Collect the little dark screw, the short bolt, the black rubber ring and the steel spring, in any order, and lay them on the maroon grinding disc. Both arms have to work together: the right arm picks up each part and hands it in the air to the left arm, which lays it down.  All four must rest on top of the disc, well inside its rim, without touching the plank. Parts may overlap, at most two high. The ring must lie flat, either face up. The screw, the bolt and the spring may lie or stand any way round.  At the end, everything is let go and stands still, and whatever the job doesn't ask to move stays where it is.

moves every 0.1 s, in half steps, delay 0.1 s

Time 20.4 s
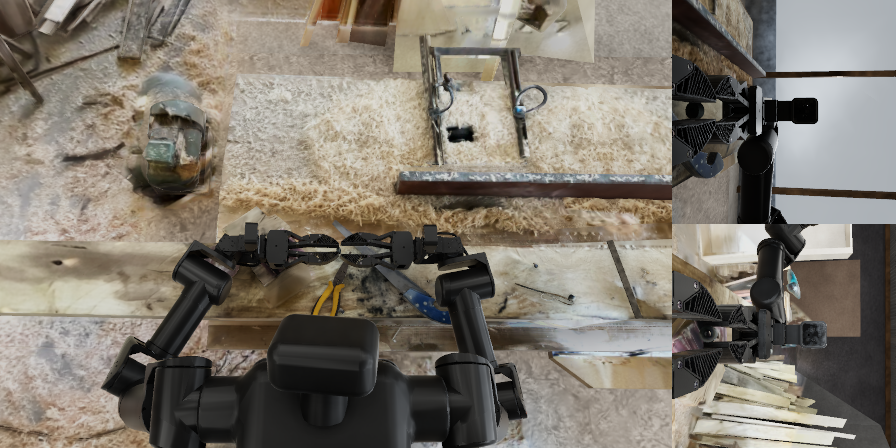C571 R507784333400499500500500600025e584781247 L505782334600500499499500400014e403777258

R523510480515512489500 L432508499526524500490
R519516466519518485500 L407512511539528507490
R515520459521524482500 L391512512547530512490
R510524447515528483500 L381516517548522520490
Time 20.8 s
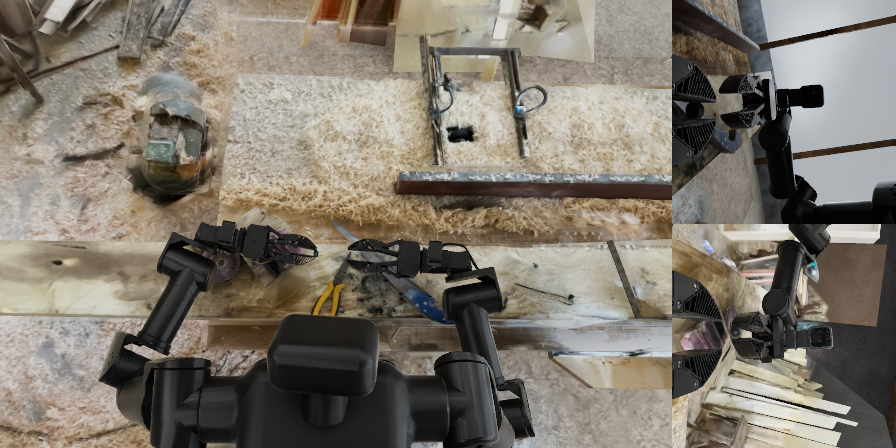C571 R510785330401507512511487599025e586779237 L489784332598504480480521404014e401774263

R504526442509528483500 L381518515544514527490
R497526440501528484488 L379522511539506539490
R495528440495530484488 L381524511536500545490e419430496
R493530440487528485491 L386522507526496554490e408412481
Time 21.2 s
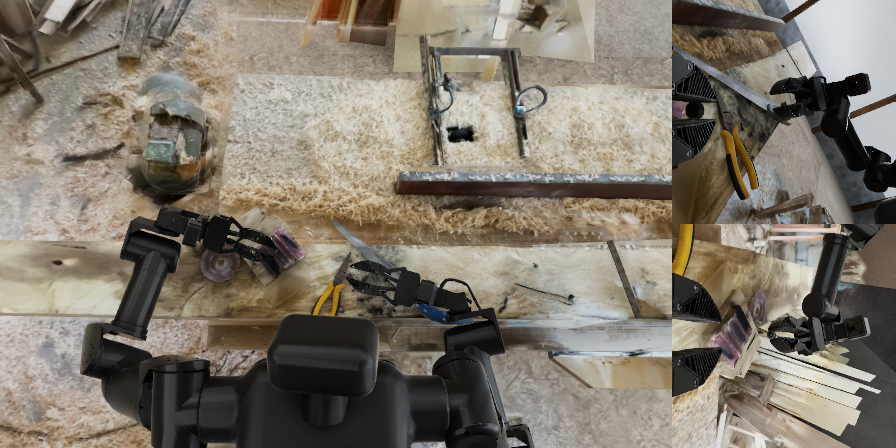C571 R511790320408518534530478593019e584773215 L465789335591533477464542417014e392766268

R492532442479526488500 L394528504519490563490
R490532449475526488500 L404530499511488565490
R486534451473524488500e497442440 L409532497503486568490
R487534455471520488500e509454459 L422532498497486568490
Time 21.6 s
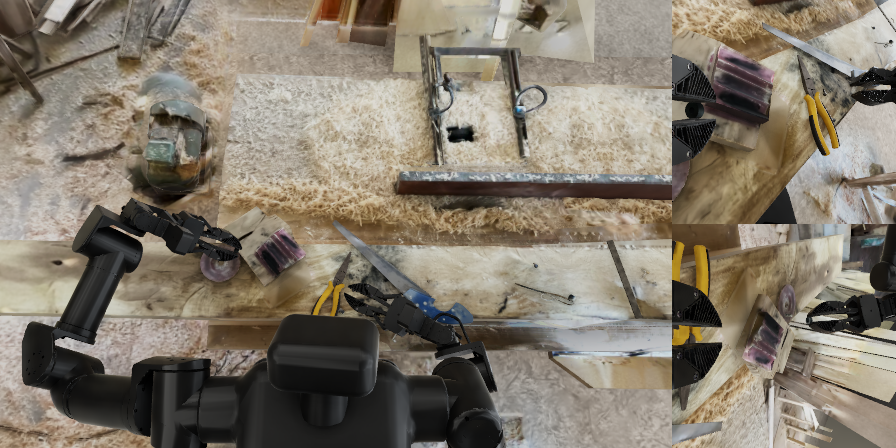C571 R510797311419533549547487587013e579763197 L442795337567573489453531417014e377749264

R484540453469514486500 L430534497493486569490
R487536467477510492500 L448534496490488557490
R488534477486506497500 L464534499491492545490
R495532486492504497500e512498503 L484532499496498522490
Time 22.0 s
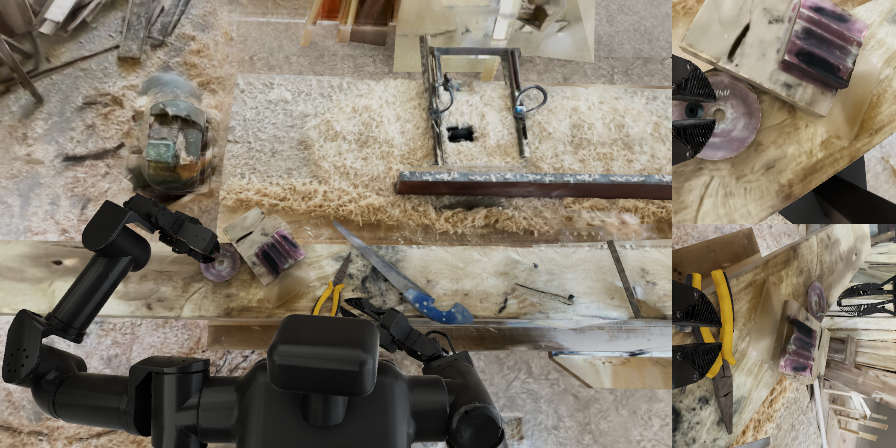C571 R508805304428548549556498583013e579757192 L427803337529595490454504411014e373741264

R495524492e519498507 L498528498e499492508
R497514492 L496518500e494486502
R498508496 L494506498
R500504496
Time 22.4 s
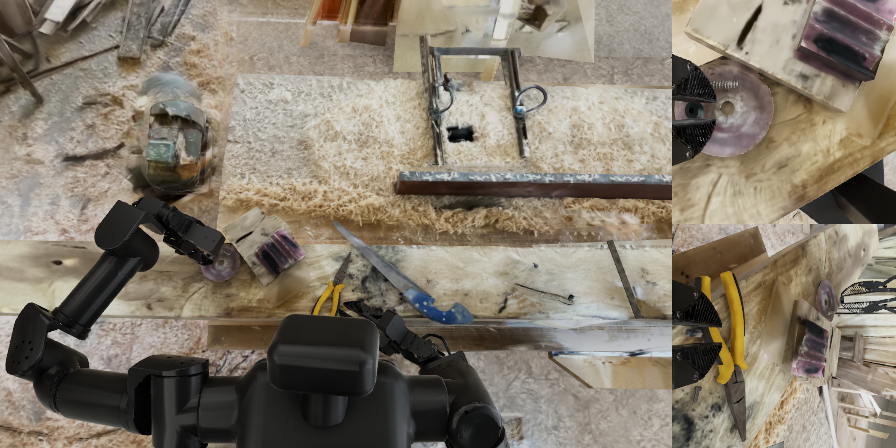C571 R508808303429550549557500582013e580757192 L426808337523597488455500411014e374741266

R500504496
R500504496
R500504496
hold
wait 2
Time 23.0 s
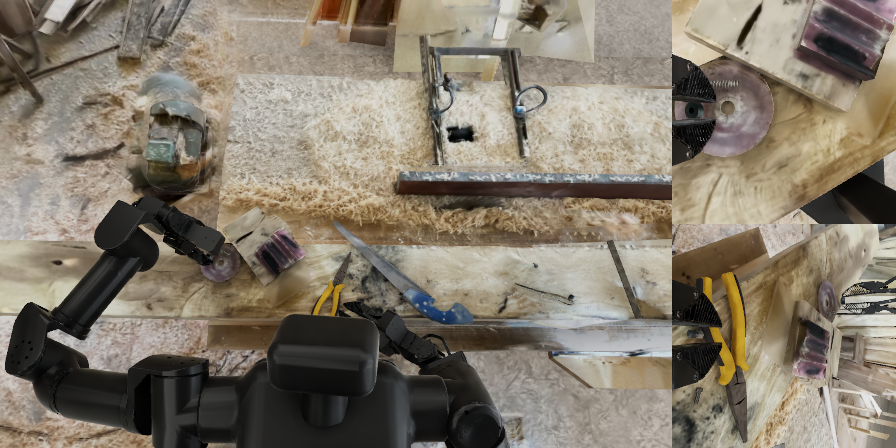C571 R508809303429550549557500582013e581757192 L426808337523597488454500411015e374741266

hold
R500506500500496500500 L500502500
R502512498500494500500 L500504500
R504514500500492500500 L502506500
R504514500500490500500 L502508500
R504514502500494500500 L502508498
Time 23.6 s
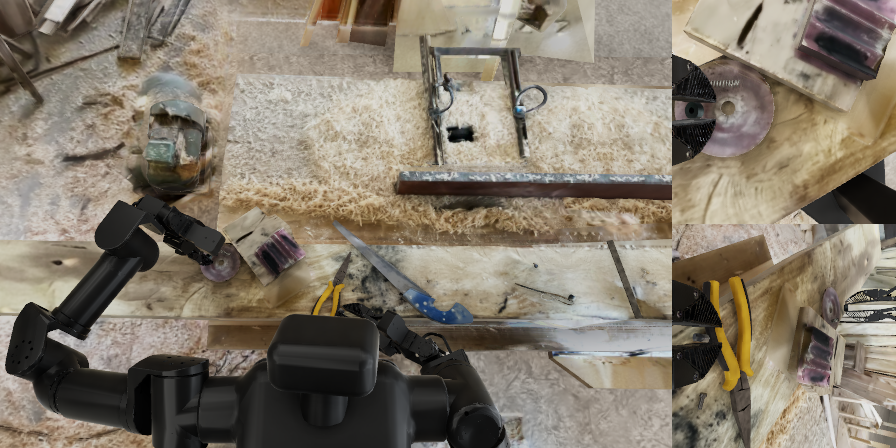C571 R508811302426550545553501585013e582757194 L426808337523597489454500411015e374741266

R504512504 L500508498e496490502
R502508502 L500510498e496488504
R502504502 L498508500
R498502502 L500506500
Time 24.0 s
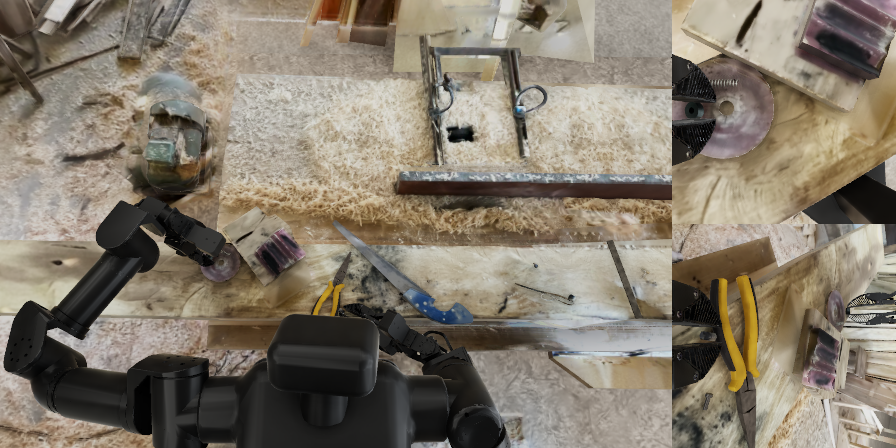C571 R508813302426550544551501586013e583758195 L426810337523597489454500411015e373740267

R496500504 L500506500
R494500504 L502506500
R496500504 L502506500
R498500504 L502506498
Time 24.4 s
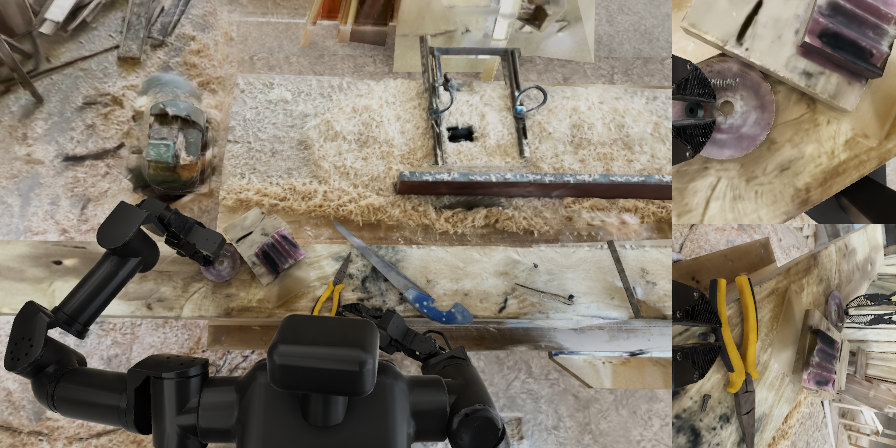C571 R508813302425550544551501586013e583759196 L426811337523597489454500411015e373740267

R498500504 L500506498
L500504498
hold
R500500502502500500486 L502504498500500500514
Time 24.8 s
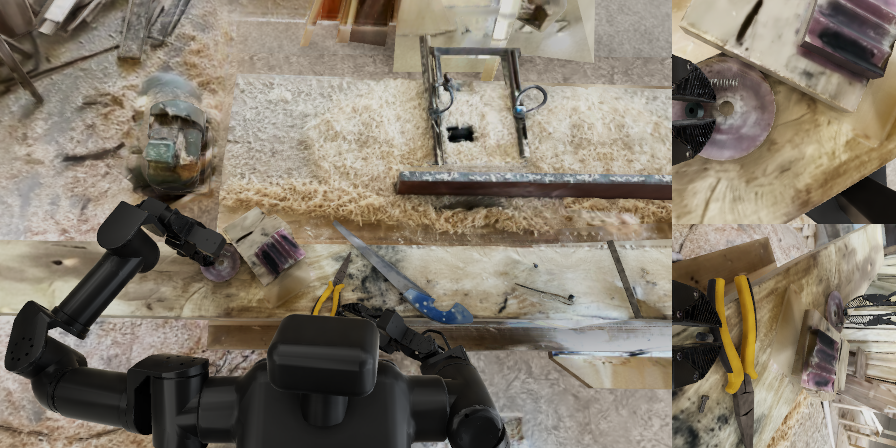C571 R507813303425550544551501586013e583759196 L426811337523597489454501411014e373740267

R500500502502500500486 L502504498500500500510e498492504
R500500502500500500492 L502502498498500500507e498492504
R500500500500500500493
R500500500500500500493
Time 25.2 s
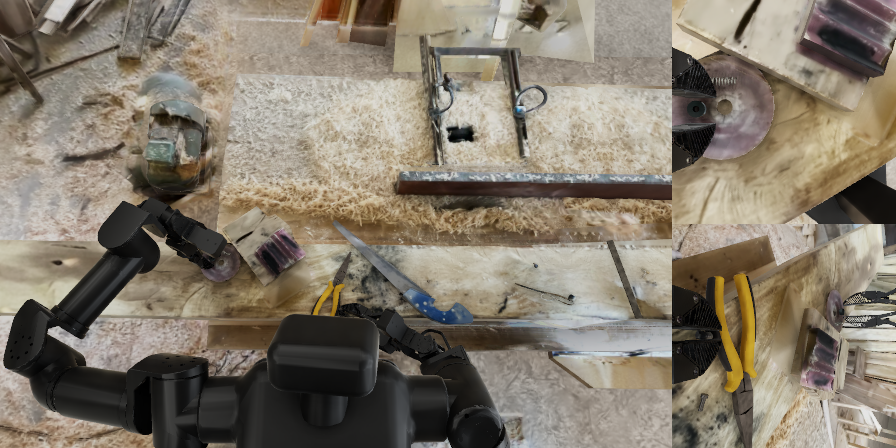C571 R507813303425550544551500586007e583760196 L426812336523597488454500411023e373739267

hold
hold
hold
hold
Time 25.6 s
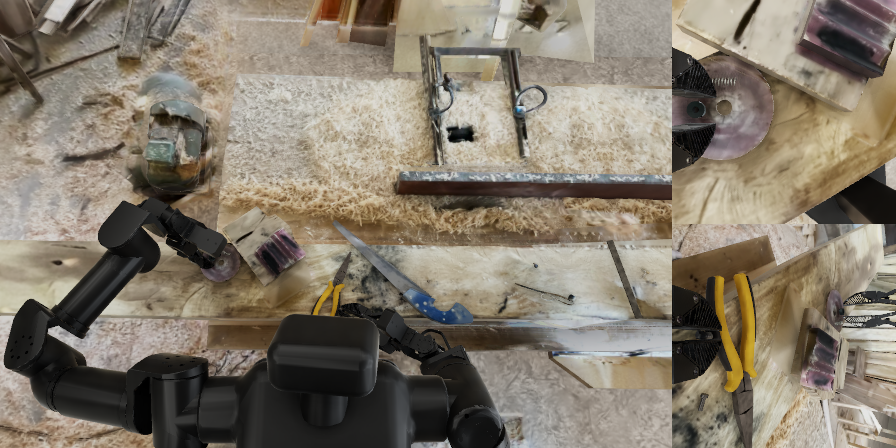C571 R507813303425550544551500586007e583760196 L426812336523597488454500411023e373739267

hold
hold
R504498498 L500490500
R508496495 L502478500
R512498493 L520458500500498498500
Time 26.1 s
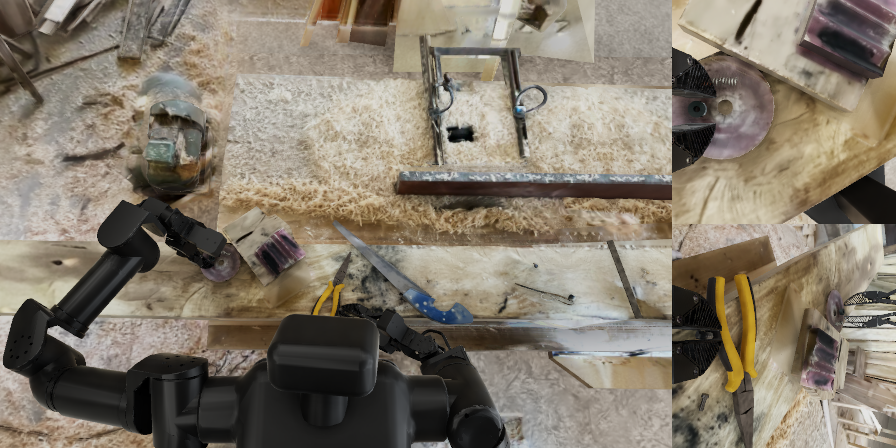C571 R508813303425550544551500586007e583759196 L426811336523596488455500411023e373739268

R510498495 L538442499498496496500
R508492495 L568438499495490488500
R506484498 L590440499492484481500
R506464506 L598450496492484473500
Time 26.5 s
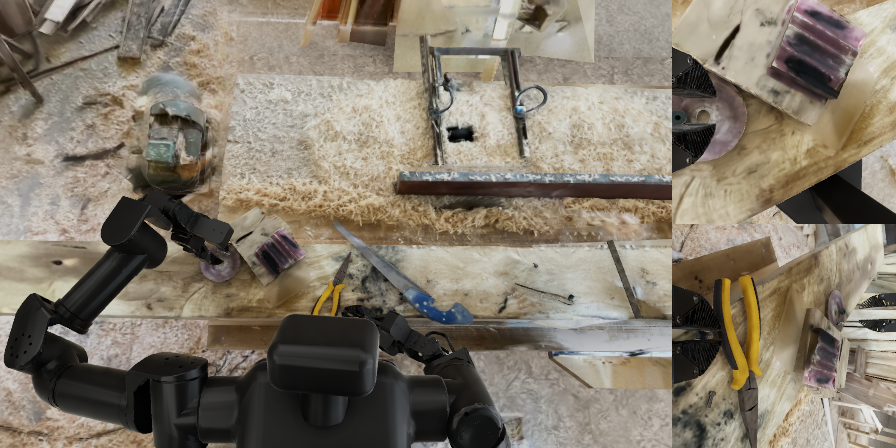C571 R509812302426550544551500586007e583758195 L436800336530594486461498408023e374739270

R509448511500496502493 L600458496493484466500e511512513
R512436527505488510493 L596468497493484462500e508514503
R517434543507484515493 L592472495493484460500
R523442558509482517493 L590476493492484454500
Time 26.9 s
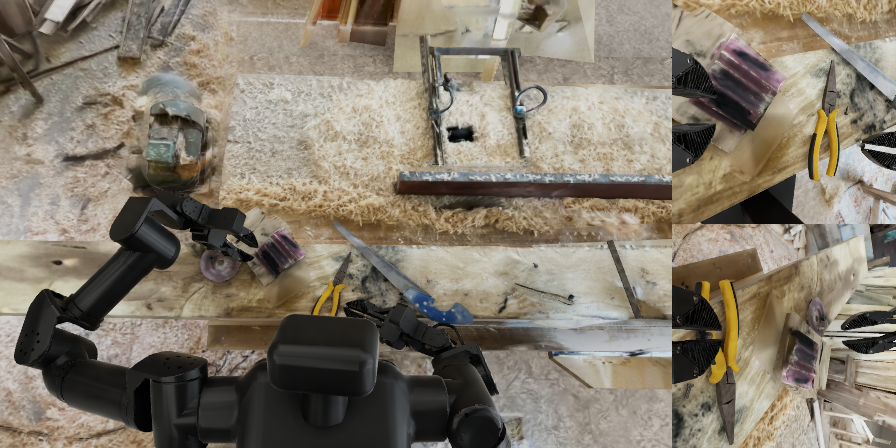C571 R510802304420545540546503589007e585760198 L456792336555583486474501404023e377743271

R521450563510480519493 L588480493492486452500
R517458569510478521493 L582486494492486450500
R515462569510476521493 L580488494492486448500
R509466571510476523493 L578490494492486446500
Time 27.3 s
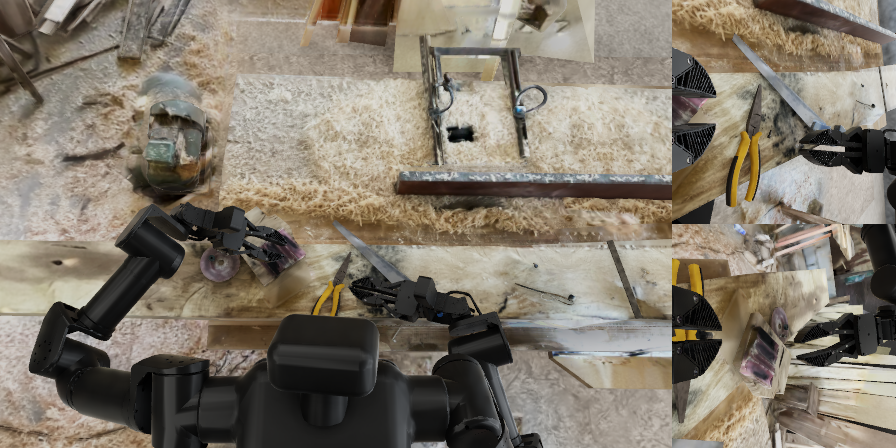C571 R513792315408530527530505595007e588770213 L475787335581557490485504401023e380752267

R503468570510476525493 L578492494492488446500
R491474565510474525493 L574494494490488447500
R483476564510474525493 L574494496490488447500
R472480550508478521493 L564498495492490454500
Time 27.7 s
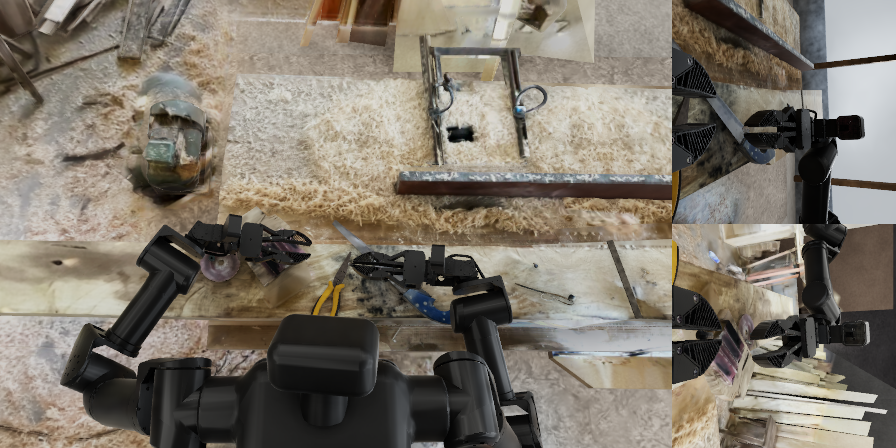C571 R513786327401511510510503599007e588778234 L491784335598521496496503400023e390766260

R465486537505484518493 L558500494493494462500
R467490519503490510493 L542502497496496480500
R477494508500496504493 L530502498
R488496503 L514498499
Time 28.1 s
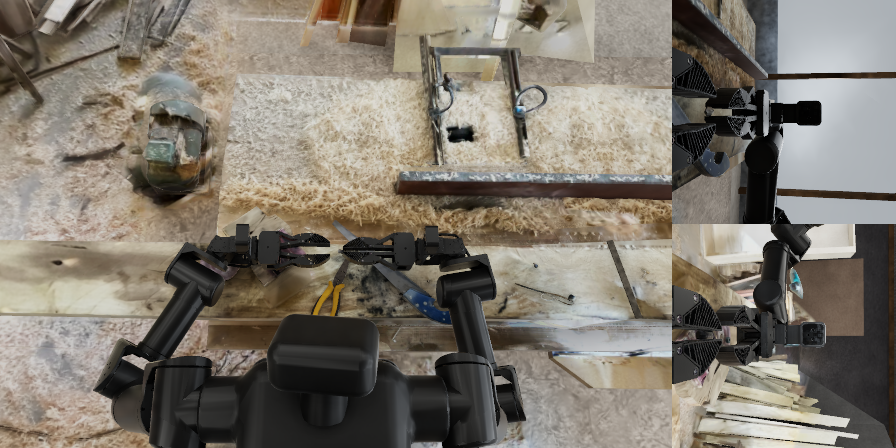C571 R507784333400501500500500600007e583782247 L501784334600500500500500400023e400775257

R496500502 L508498497
hold
hold
hold
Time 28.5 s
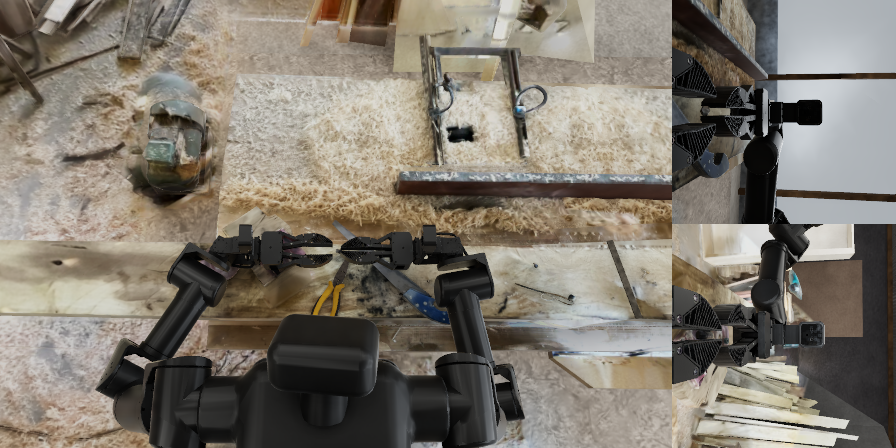C571 R506784333400500500500500600007e583782248 L502784334600500500500500400023e401776257

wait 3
L506498500
L512498499
L516500499
L516500499
L512500499
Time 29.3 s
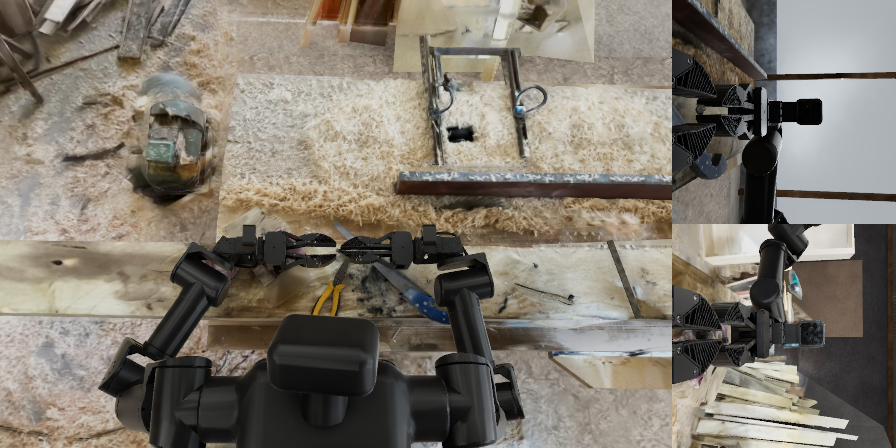C571 R506784333400500500500500600007e583782248 L505784334600500500500500400023e402776257

L508500499
L504502500
L502500500
L502500500500500500477
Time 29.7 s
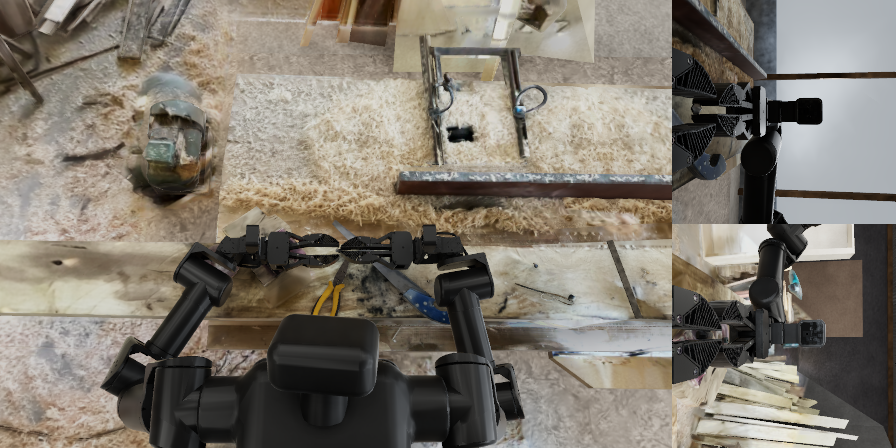C571 R506784333400500500500500600007e583782248 L506784334600500500500500400023e403777258

L500500500500500500477
L500502500500500500486
L500502498498502500493
L500500498498502500493
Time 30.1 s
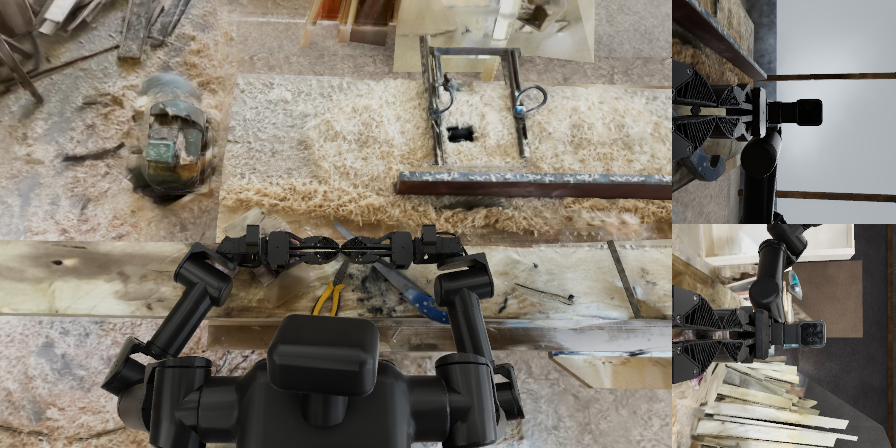C571 R506784333400500500500500600007e583782248 L506784334600500501501500400008e403777258

L500500498500500500493
hold
hold
hold
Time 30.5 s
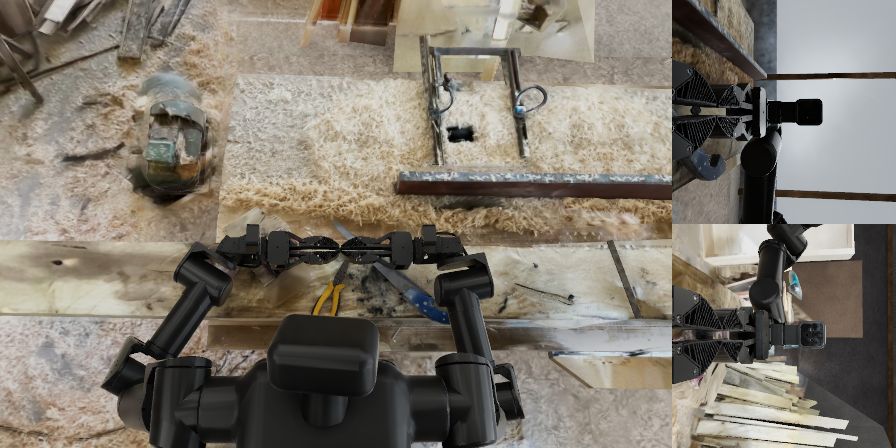C571 R506784333400500500500500600007e583782248 L506784334600500500500500400008e403777258

hold
R500500500500500500518
R500500500500500500518
R500500500500500500514
R500500498500500500505
hold
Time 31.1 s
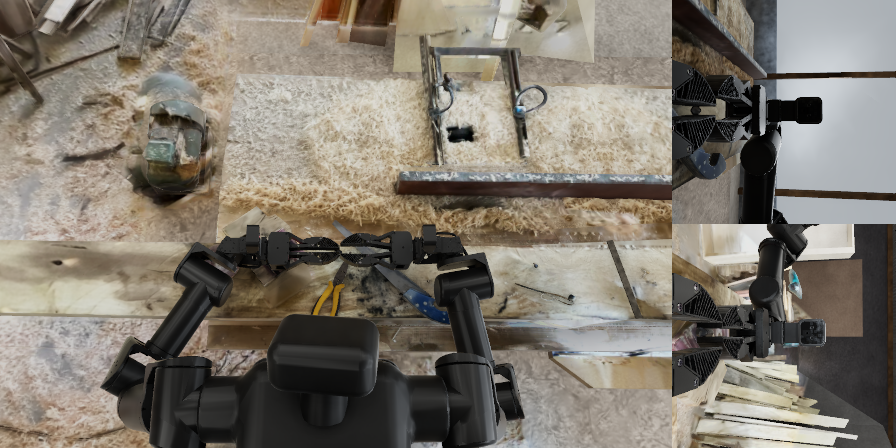C571 R506784334400500500500500600022e583782248 L506784334600500500500500400008e403777258

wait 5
R510500499 L486502501
R518500499502498498500 L472502500
R527506490505486488500 L438506499501504516494
R533512485508478477500 L413508497504510528494
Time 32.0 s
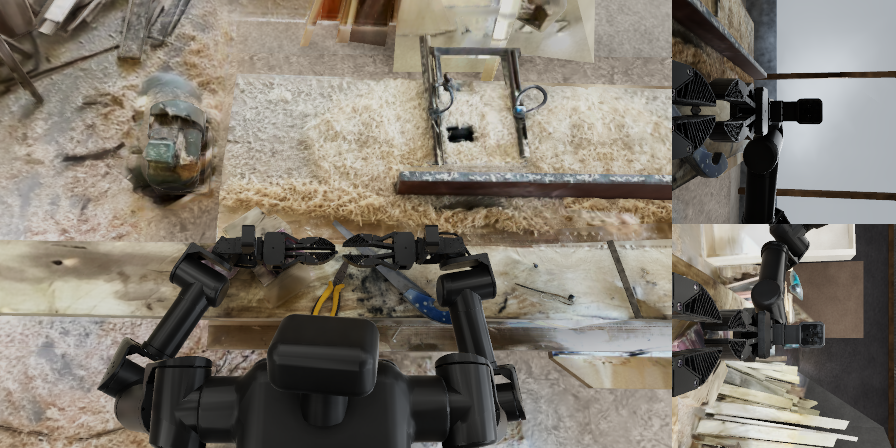C571 R508784332400502498498499600023e584781249 L502784333600502499499500400007e400774257

R529518482514470469500 L386506499509512539494
R522522474515462463500 L371510498512514547494
R516526473517460461489e557454568 L363514496512516553494
R512528471517460461489e557448568 L365518496512516553494
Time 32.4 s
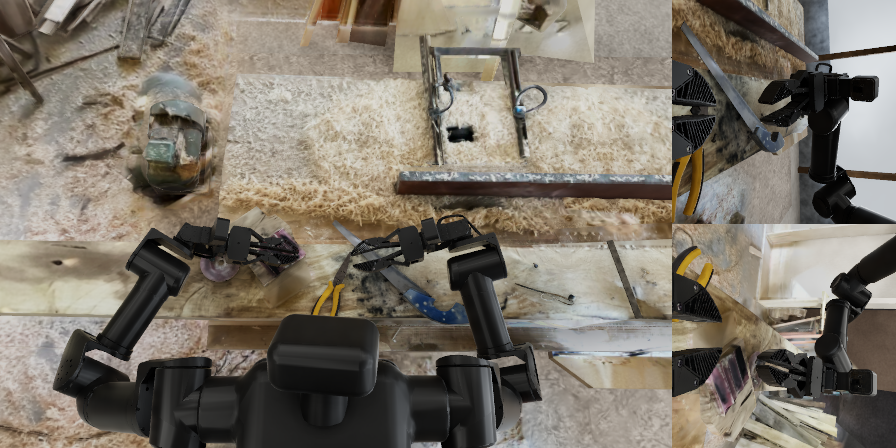C571 R513788327406526477474493596022e592776259 L478788332594532491489503401007e384760259

R510536467517460459492 L367522494512516553494
R506538467517458459500 L367526494510518553494
R502542470517460461500e515462563 L371534494510518553494
R500546472515462463500e513460563 L375542496510516553494
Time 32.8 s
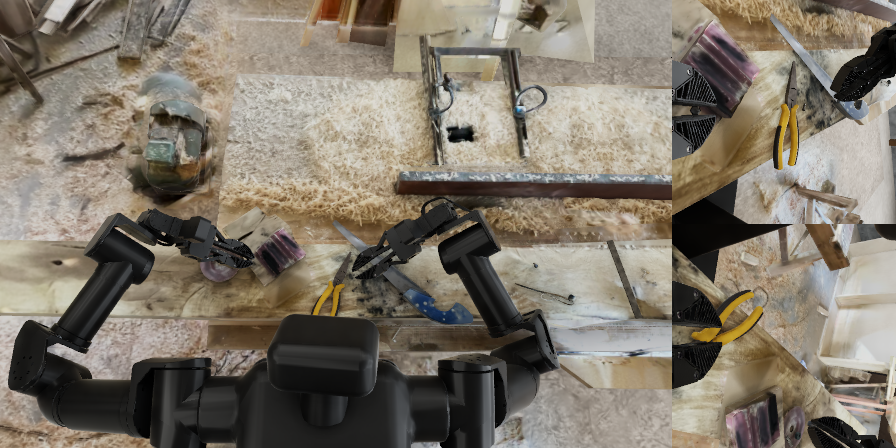C571 R515796321428555457446494584013e598768271 L450794330572567484474504403007e374744260

R502552478512468469500 L399550494508514546494
R499552482508476479500 L423554496507512536494
R499542490503488490500e506482522 L460546495503506518494
R500530494e517476517 L484534497
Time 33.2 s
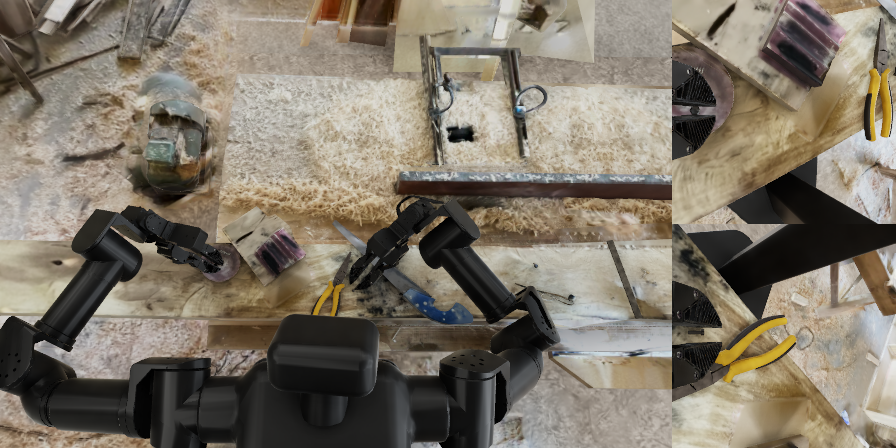C571 R515806317449570450430499571013e599764279 L431804329548586483465501406007e371737260

R508516501 L494520496
R504506500 L500508496
hold
hold
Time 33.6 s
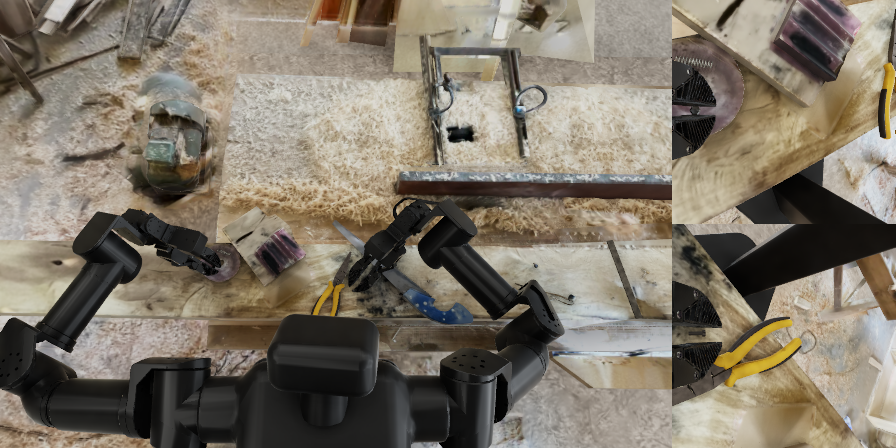C571 R515809316450571450429500570013e600762281 L429808329547587483465500406007e371738260

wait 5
R500506500 L500506500
R500512498 L500510500
R500518496500498500500 L498514500
R498520496500496500500e505484516 L498516500
R496518498e508478519 L500514500
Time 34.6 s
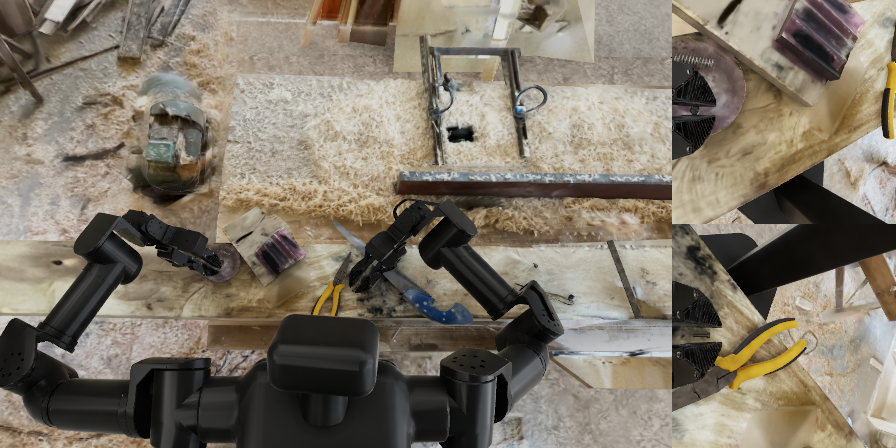C571 R515811316450570449429500570013e600761281 L429810329547587483465500406007e371739260

R506514502 L500512500
R502510500 L500508500
R500506498 L500506500
R500502498500498500487e505490508 L500504500500500500514
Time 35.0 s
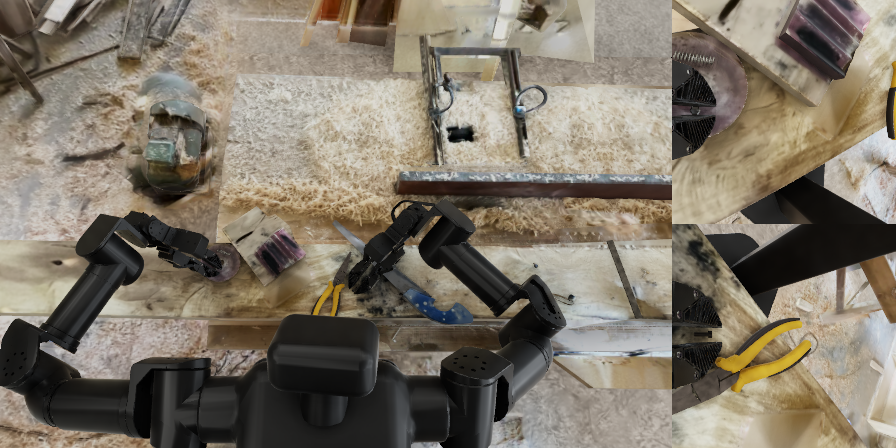C571 R515814316451571449428500569013e601759283 L429811329547587483465500406007e372740260

R500502500500498500487e505490508 L500502500500500500510
R502502502500500498493 L500502500500500500507
hold
hold
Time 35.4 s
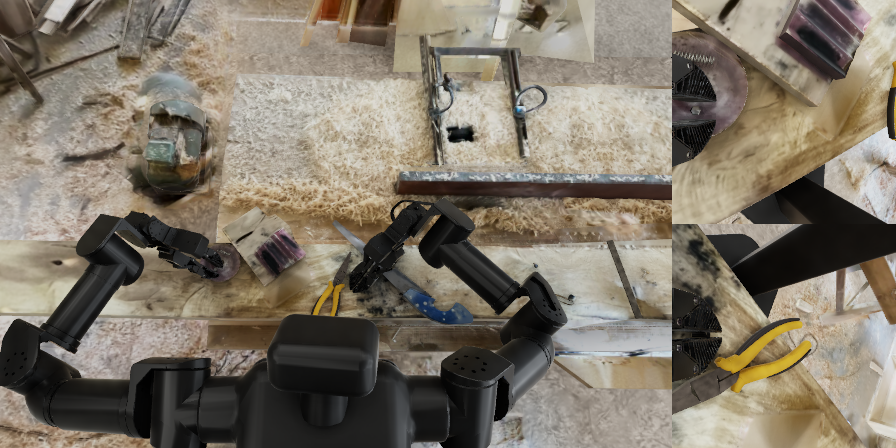C571 R515814316451570449428500569004e601758284 L429812329547587483465500406016e372740260

hold
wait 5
R500492500 L502486500
R500482500 L504474500
R502458504500502504496 L524450504498498500500
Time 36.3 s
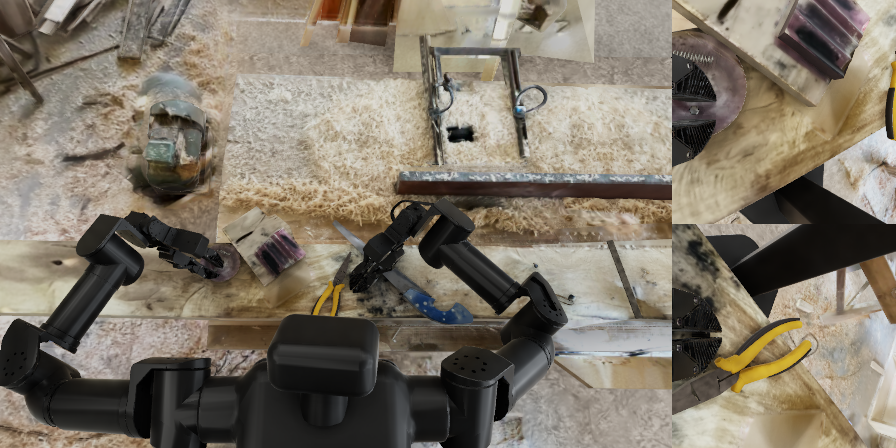C571 R515814316451571449428501569004e602757284 L430811329547586482465500406016e372740260

R503440510498504506496 L547434506496494498500
R506432522495516516496e532468494 L585428512497490490500
R504430528490526529496e539470479 L609432512497484482500
R510444531488532529496 L621440511496484470500
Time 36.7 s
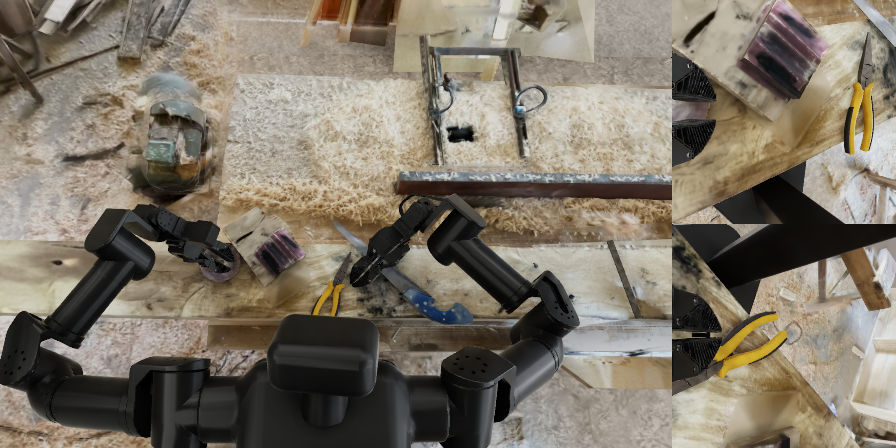C571 R515802318441563451434497575004e606754283 L442799330552584483472497404016e373741262

R506452532486536531496 L621450511497484462500
R504460530485536533496 L617462509496482454500
R502466530485536535496 L613468505496484448500
R498470528485538535496 L605476504494486444500
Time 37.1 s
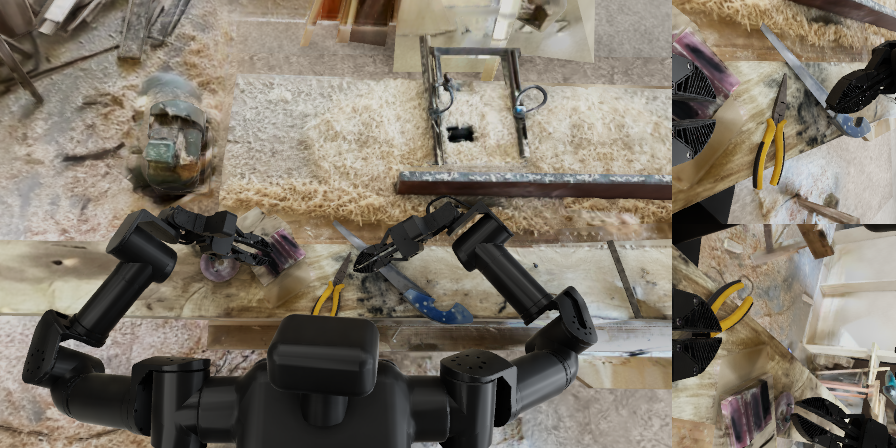C571 R515792325417542464457492590004e612752275 L467790332576564489484501401016e379752263

R496474528485538535496 L601480506494486442500
R488478525485536535496 L597486505493486440500
R480482526483534535496 L594486503493488438500
R471486518486528529496 L582494502492490446500
